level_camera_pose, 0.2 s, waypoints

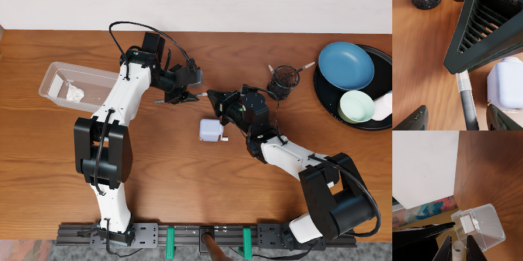R 50 738 375, -65 30 70, 6 93 -35, 10. L 3 736 379, 74 67 1, 0 2 -100, 43. Camera 895, 1 94 33, 100 -1 0
R513685344435530570506593465010 L501684345574567501500502400043

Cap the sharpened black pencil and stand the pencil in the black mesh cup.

R514686344435531569506593464000 L496674345576565503501503400044
